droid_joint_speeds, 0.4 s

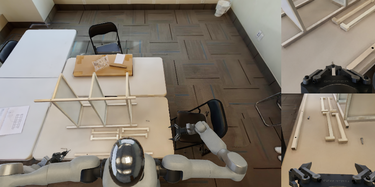R joints -29 1 -39 97 43 15 -58, 318 -299 111, 8 76 -64, 100 -10 0, 102. L joints 42 24 78 -94 -59 -45 17, 177 559 64, 60 -32 -73, -59 -79 -14, 9. Camera -97 -46 1387, 55 -1 -84, -1 -100 1

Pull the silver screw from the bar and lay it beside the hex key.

[0.00, 0.00, 0.00, 0.00, 0.00, 0.00, 0.00, 0.00, -1.91, 0.03, 1.51, 0.66, -0.83, -0.02, 0.91, 1.00]
